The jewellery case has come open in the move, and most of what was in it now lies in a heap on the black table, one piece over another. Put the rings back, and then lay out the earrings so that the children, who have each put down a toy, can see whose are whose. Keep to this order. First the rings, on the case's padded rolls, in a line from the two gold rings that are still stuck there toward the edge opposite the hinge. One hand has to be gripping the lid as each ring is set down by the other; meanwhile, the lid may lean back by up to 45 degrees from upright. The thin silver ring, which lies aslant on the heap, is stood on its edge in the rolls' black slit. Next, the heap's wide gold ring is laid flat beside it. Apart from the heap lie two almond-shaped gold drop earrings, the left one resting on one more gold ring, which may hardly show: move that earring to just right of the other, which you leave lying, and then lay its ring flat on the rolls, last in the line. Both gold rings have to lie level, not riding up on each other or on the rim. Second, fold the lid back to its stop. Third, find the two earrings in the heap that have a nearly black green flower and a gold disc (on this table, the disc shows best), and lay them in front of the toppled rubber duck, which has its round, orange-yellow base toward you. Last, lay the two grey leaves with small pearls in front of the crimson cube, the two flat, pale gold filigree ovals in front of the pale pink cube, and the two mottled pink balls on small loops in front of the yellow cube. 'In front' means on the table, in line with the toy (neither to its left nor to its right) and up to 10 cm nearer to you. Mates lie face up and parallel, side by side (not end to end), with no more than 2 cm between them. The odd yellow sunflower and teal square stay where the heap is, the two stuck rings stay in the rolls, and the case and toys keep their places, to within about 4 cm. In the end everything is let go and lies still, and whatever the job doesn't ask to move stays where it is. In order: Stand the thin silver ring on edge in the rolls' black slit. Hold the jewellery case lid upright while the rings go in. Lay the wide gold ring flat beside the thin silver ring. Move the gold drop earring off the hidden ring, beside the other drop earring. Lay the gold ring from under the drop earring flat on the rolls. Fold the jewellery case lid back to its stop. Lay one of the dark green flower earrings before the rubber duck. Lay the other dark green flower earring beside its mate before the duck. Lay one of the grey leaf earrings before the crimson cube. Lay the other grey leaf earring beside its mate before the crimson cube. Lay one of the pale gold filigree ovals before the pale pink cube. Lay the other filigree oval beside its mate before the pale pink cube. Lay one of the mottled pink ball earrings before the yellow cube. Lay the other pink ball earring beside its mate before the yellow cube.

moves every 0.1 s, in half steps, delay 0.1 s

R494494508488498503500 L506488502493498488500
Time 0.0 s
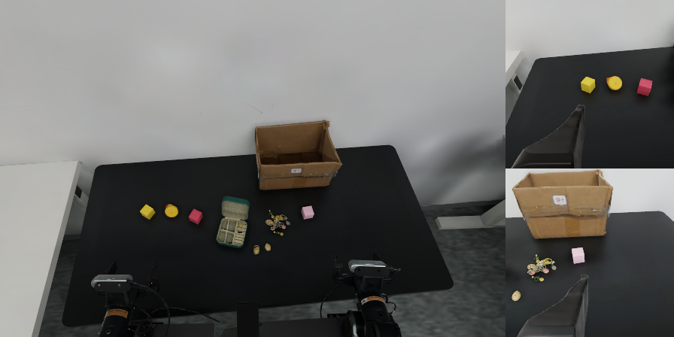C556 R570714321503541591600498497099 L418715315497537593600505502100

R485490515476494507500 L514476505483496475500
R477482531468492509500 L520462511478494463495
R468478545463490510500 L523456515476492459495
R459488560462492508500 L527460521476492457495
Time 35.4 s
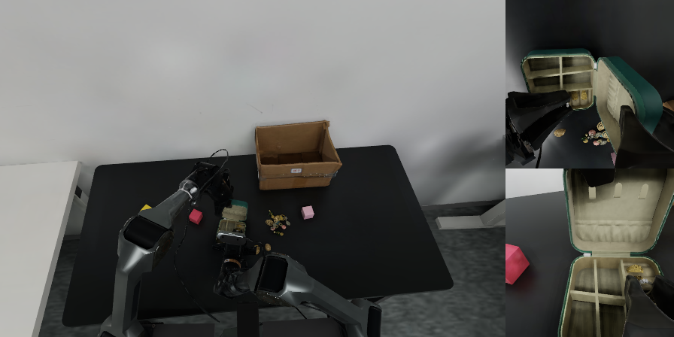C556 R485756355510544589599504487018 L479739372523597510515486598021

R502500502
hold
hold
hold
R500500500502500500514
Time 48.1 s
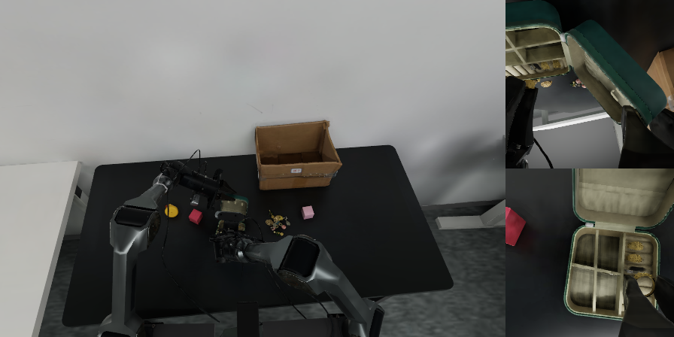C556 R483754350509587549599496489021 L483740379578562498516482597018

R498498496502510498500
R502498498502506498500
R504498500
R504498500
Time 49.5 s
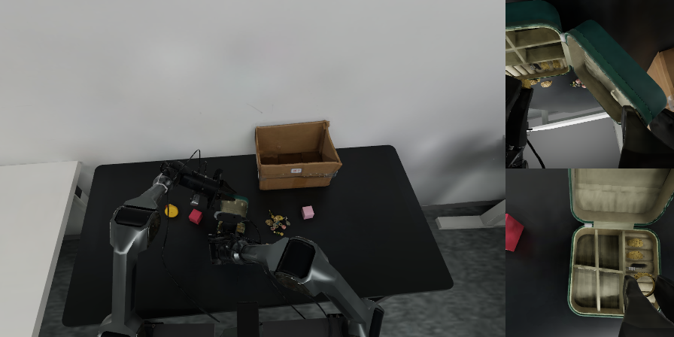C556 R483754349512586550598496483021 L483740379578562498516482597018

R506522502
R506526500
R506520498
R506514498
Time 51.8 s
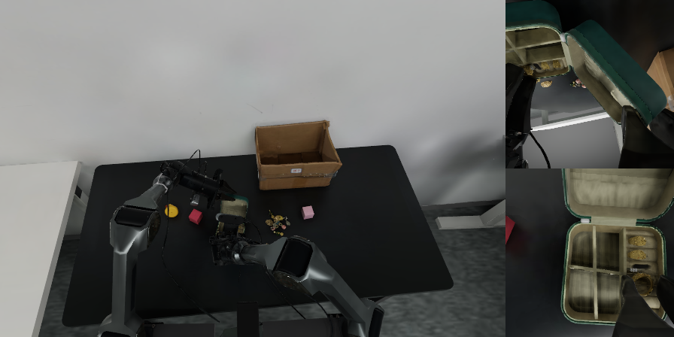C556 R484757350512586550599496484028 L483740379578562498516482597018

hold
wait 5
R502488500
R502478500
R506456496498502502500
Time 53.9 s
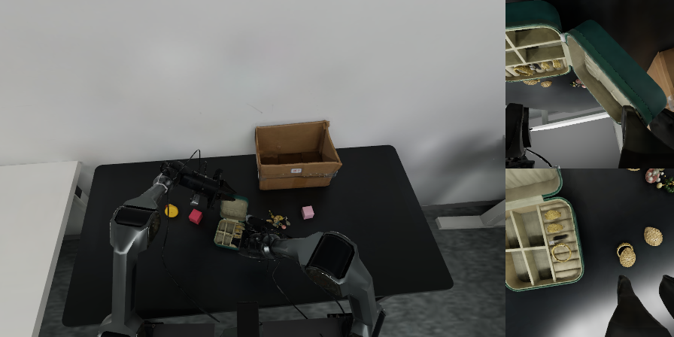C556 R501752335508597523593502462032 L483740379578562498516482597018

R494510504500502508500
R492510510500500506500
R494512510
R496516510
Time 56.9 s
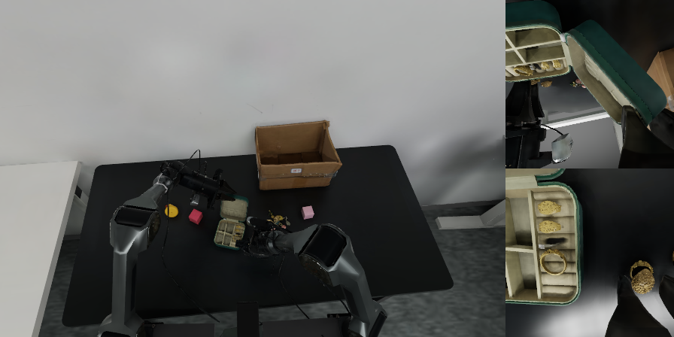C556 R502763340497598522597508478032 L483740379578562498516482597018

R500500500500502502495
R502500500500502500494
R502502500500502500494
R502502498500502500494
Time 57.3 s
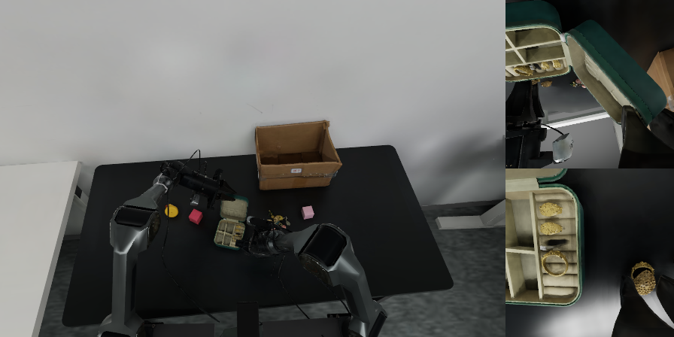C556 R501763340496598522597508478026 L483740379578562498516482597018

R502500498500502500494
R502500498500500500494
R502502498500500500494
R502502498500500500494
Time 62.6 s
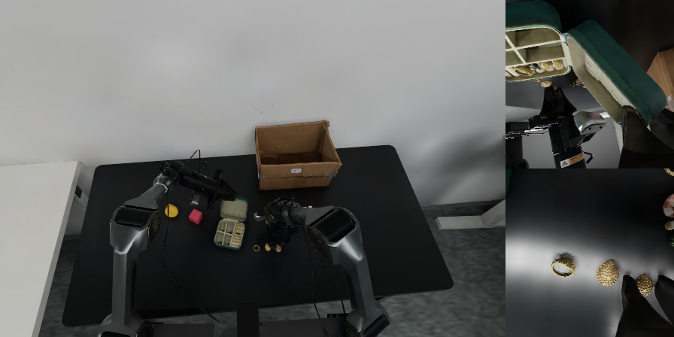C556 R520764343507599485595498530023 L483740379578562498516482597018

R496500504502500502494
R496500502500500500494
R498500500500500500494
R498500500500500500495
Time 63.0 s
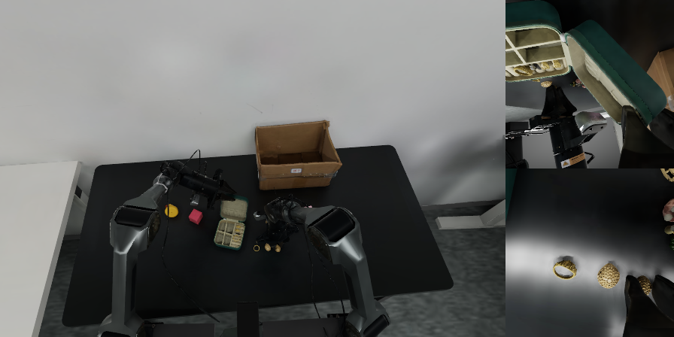C556 R520764344507599486595498530018 L483740379578562498516482597018

R500500498500500500495
R500494498500500500507
R500488498
R500488500
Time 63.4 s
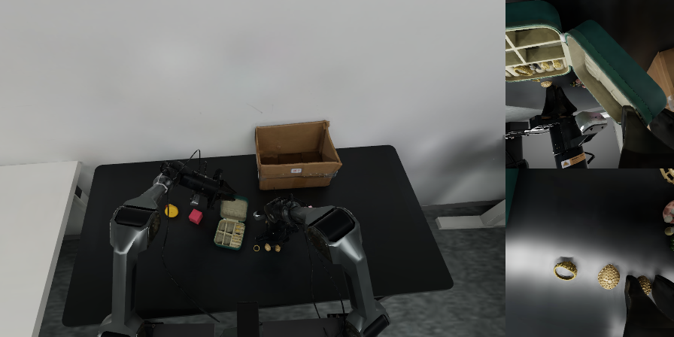C556 R520764344506599486595498530018 L483740379578562498516482597018

R500488500
R500492502
R500496502
R498496502
R500494500
R500494500500498500514
R502494500500498500509
R500494500
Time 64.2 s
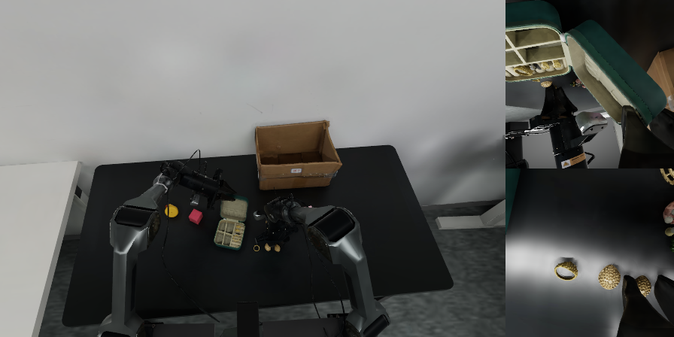C556 R519763344506599486595498530025 L483740379578562498516482597018

R500496500
R500496500
R500496502
R500496502
R500496502
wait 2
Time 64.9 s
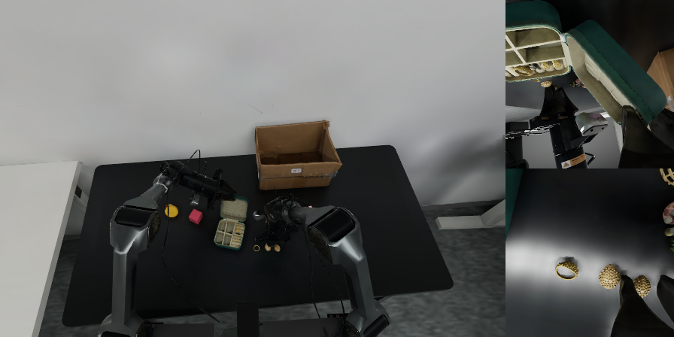C556 R519763344506599486595498530028 L483740379578562498516482597018

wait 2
R500488500
R500478500
R500462498498498502500
R500450494496494504500
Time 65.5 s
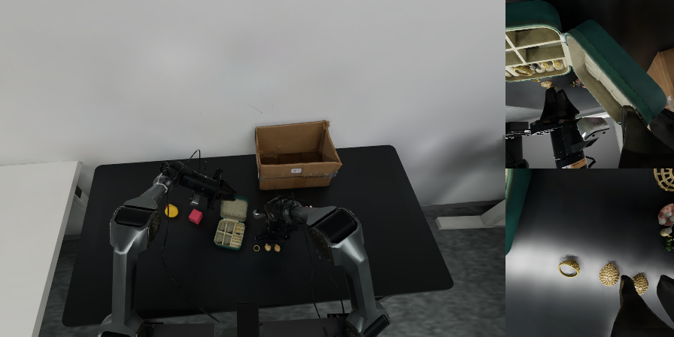C556 R519761345505599487595499530028 L483740379578562498516482597018

R496460492497482514506
R494476492497474524506
R494492490499468528500
R495502488501466528500
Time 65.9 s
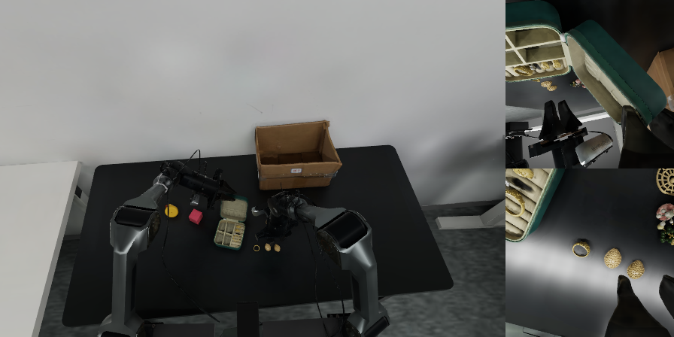C556 R517754344498599487591507541032 L483740379578562498516482597018

R492504490505466528500
R492502490507464528500
R492502490511464527500
R492502490513464527500
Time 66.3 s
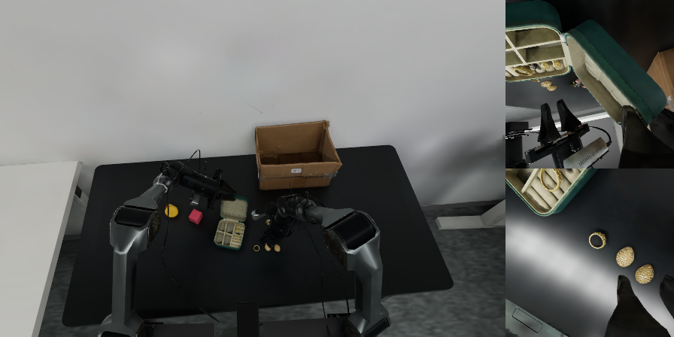C556 R516754343485598488580519557032 L483740379578562498516482597018

R490502490517464523500
R492502492519464521500
R492500492521464519500
R492500492521464517500
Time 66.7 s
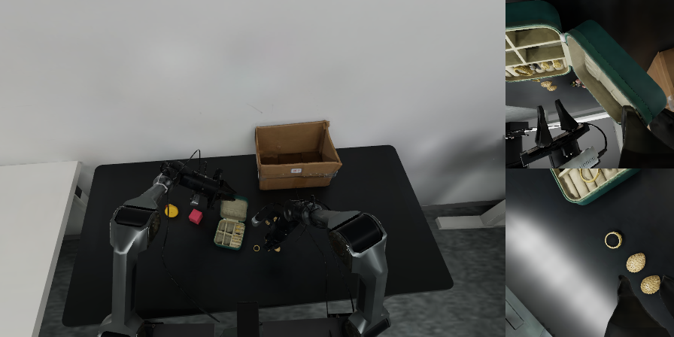C556 R514753342472596493560523576032 L483740379578562498516482597018

R492502494523464515500
R494502492526464511500
R494502492526464509500
R494502492526464507500
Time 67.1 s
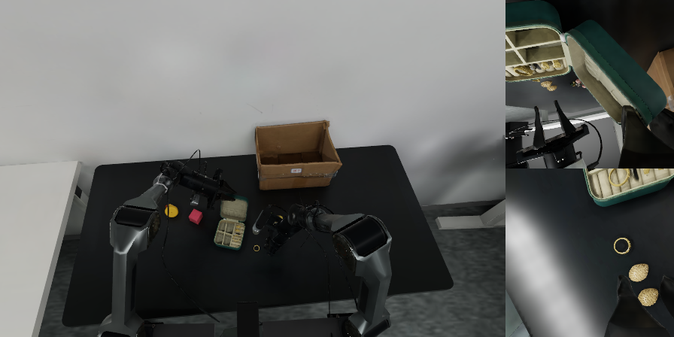C556 R512753342465593500541515590032 L483740379578562498516482597018

R488508491526466505500
R484512491526466503500
R484516491516478501500
R486518493506488498500
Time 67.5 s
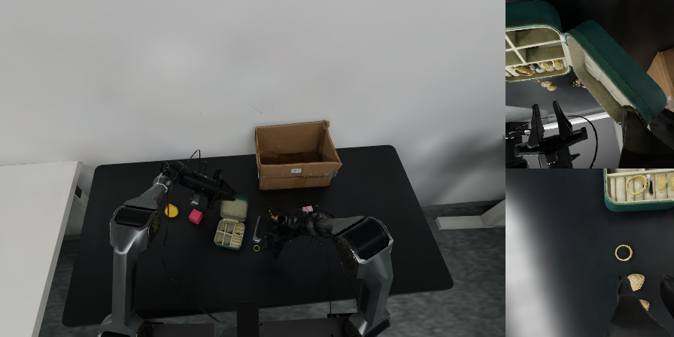C556 R510753342460591508522502598032 L483740379578562498516482597018

R490522492
R490524490
R488522495
R488520499
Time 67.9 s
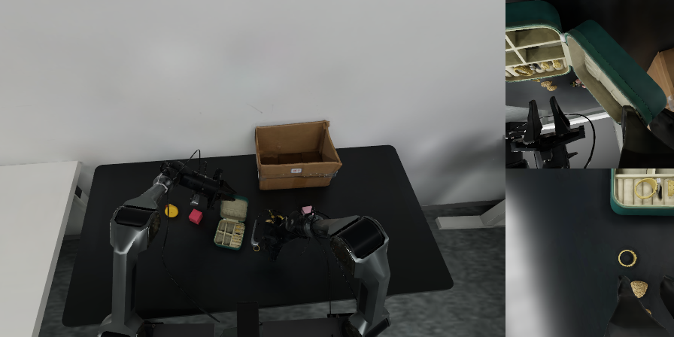C556 R508755342461592508519500598032 L483740379578562498516482597018

R492516498
R496512496
R498508496
R500508496
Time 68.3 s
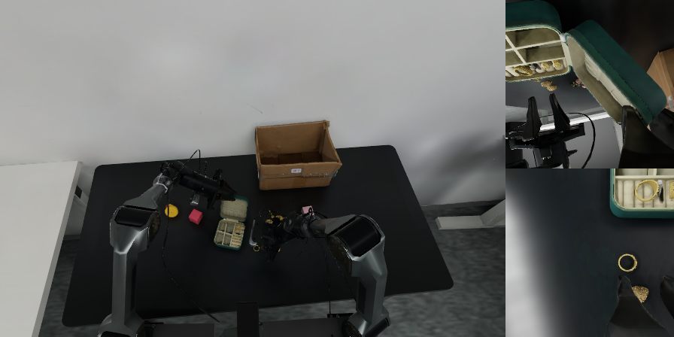C556 R507756342461592509519499598032 L483740379578562498516482597018

R500510496
R500508496
R498504498
hold
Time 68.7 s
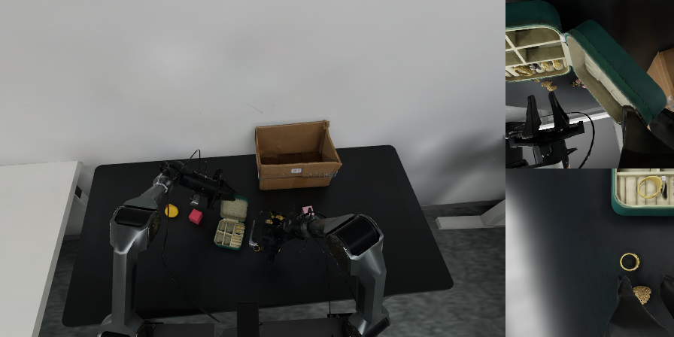C556 R507757342461592508519500598032 L483740379578562498516482597018

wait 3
R492510500
R484516499500498500500
R480518499502496500500
R484514501
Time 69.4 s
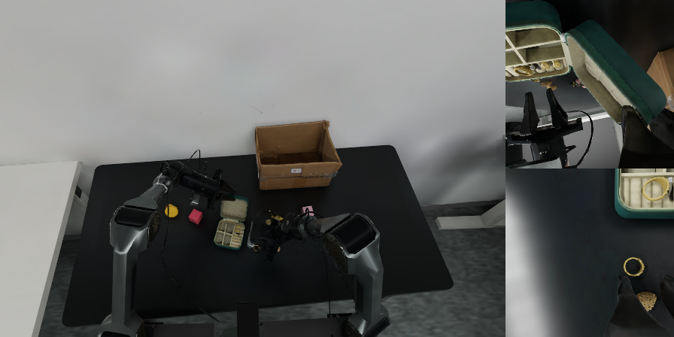C556 R505759341461592507519500598032 L483740379578562498516482597018

R488512503
R492512504
R492514504
R492514504
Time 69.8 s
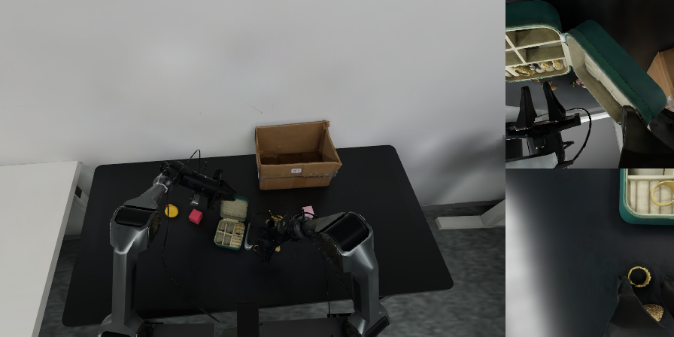C556 R503761341461592507518500598032 L483740379578562498516482597018

R494510504
R496508504
R498506504
R498504502
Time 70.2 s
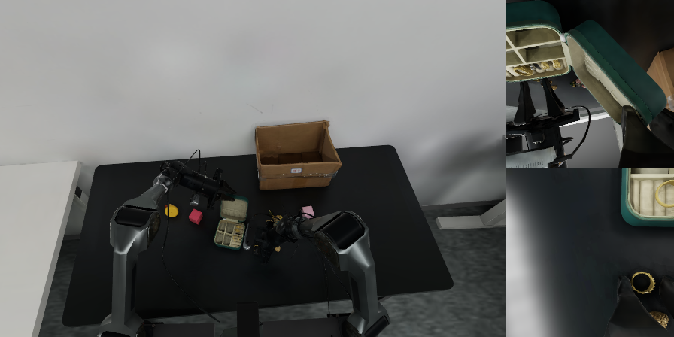C556 R502763342461592507518500598032 L483740379578562498516482597018

hold
R500502502500498500495
R500500502500498500495
R502500502500498500494
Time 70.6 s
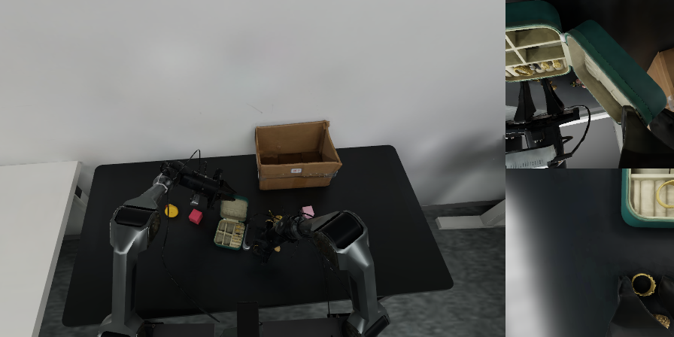C556 R502763342461592507518500598030 L483740379578562498516482597018

R502500500500498500494
R502500498500498500494
R500500498500498500494
R500500498500500500494
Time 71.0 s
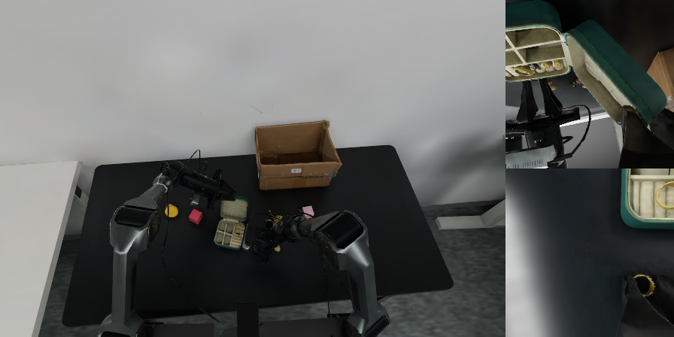C556 R502763342461592507517499599022 L483740379578562498516482597018

R500500498500500500494
R500500498500500500494
R502500498500500500495
R502502498498500500494
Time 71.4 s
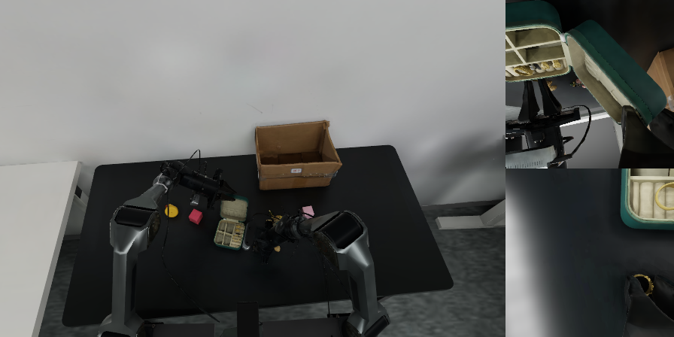C556 R502763342461592508517499599018 L483740379578562498516482597018

R502502498498500500495
R500502496498500500495
R500502496498502500507
R500502496
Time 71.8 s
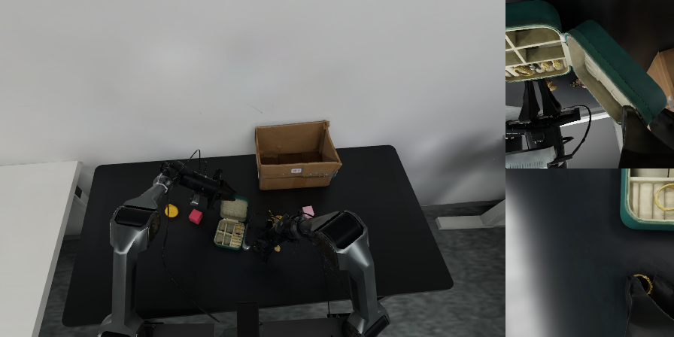C556 R502763342461592508517499599016 L483740379578562498516482597018

R502502496
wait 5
R502490498
R502480498
R500482498
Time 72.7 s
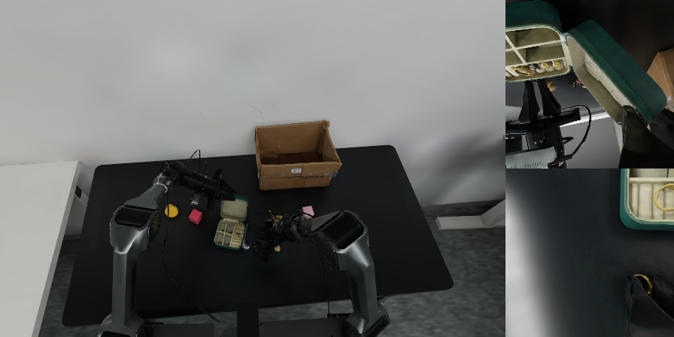C556 R501763342461592507517499598016 L483740379578562498516482597018

R500484502
R498486506504498500507
R496486508
R496486510
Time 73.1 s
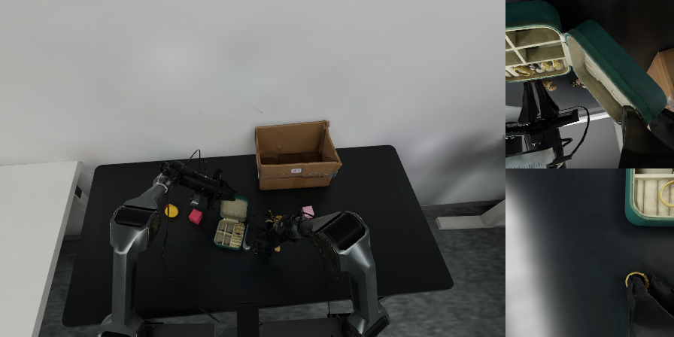C556 R502762341462592505517501599013 L483740379578562498516482597018

R496486510506500502507
R496488510
R498494508
R500498506502500500507
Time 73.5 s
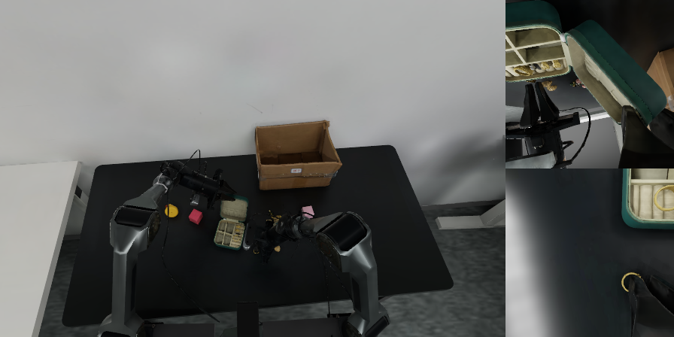C556 R502761341461592506517500599010 L483740379578562498516482597018

R500498504
R498498504
R498498504502500500507
R500500504
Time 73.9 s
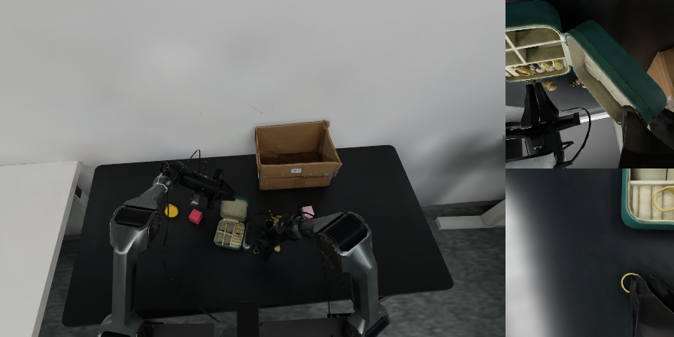C556 R502761341461592507517500599008 L483740379578562498516482597018

R500500504
R500500504500500500507
hold
hold
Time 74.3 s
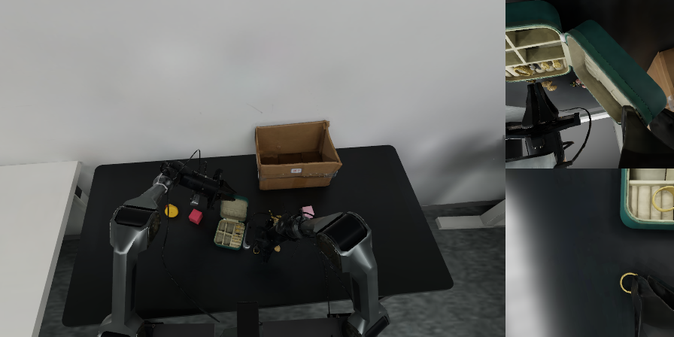C556 R502761342461592507517500599005 L483740379578562498516482597018

R498500500500500500507
hold
hold
R500500500500500500507
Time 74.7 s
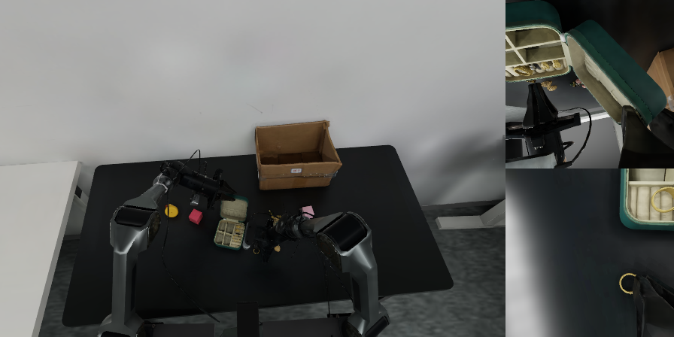C556 R502761342461592507517500599002 L483740379578562498516482597018

hold
hold
R500500500500500500507
hold
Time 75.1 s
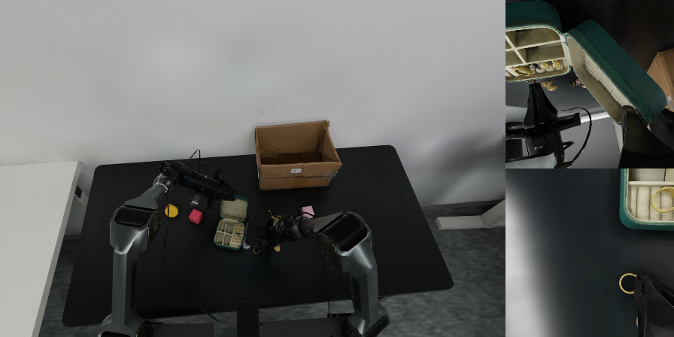C556 R502761342461592507517499599000 L483740379578562498516482597018

R500500500500500500533
R500500500500500500533
R500500500500500500521
hold
hold
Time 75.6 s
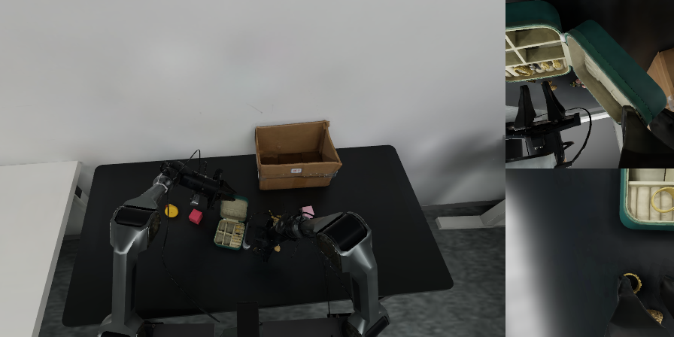C556 R502761342461592507517499599032 L483740379578562498516482597018

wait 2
R504500492502502500500
R509500486504504500500
R513502485504504500500
R507508486
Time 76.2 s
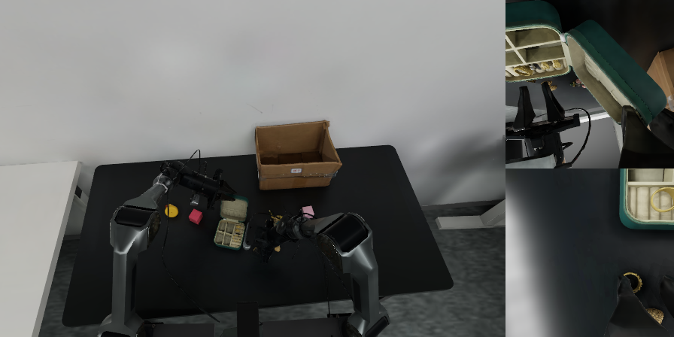C556 R502761341461592508518499598032 L483740379578562498516482597018

R500514490
R496516492
R498520490
R500520490
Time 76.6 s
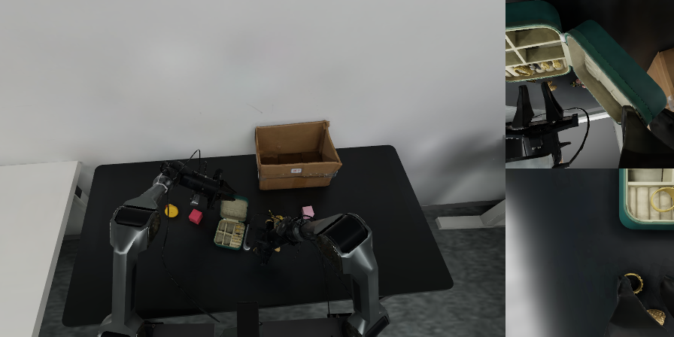C556 R502761341460591511519497598033 L483740379578562498516482597018

R500518494
R502514494
R502512494
R500508496
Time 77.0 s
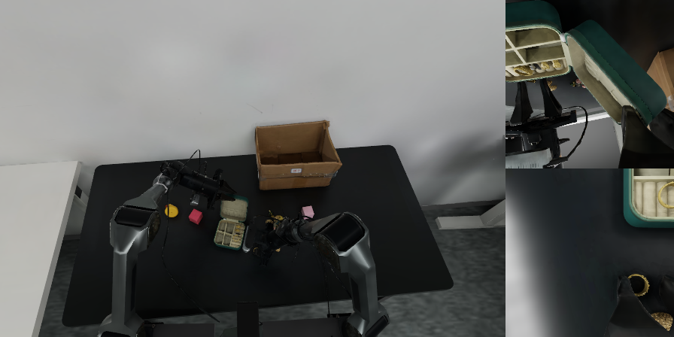C556 R502763341461591510519497598033 L483740379578562498516482597018

R502508496
R502508494
R502508494
R502506496
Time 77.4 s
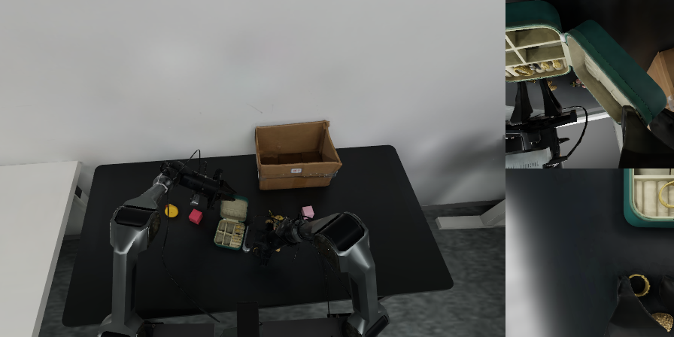C556 R502763341461591510519497598033 L483740379578562498516482597018

R502504496
R500504498
hold
hold
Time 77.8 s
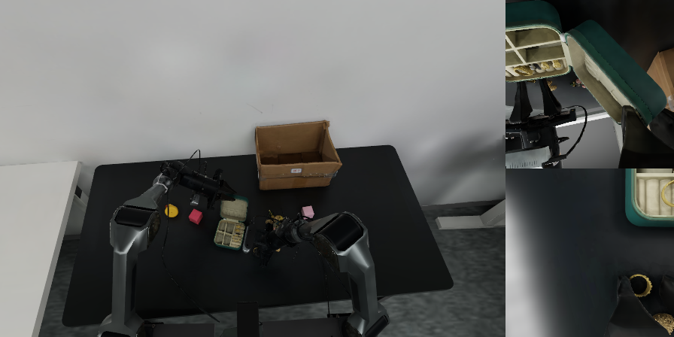C556 R502764341461592510519497598033 L483740379578562498516482597018

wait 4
R500502498500500498495
R502502498500500498495
R502502498500500500494
R500502496500500500494
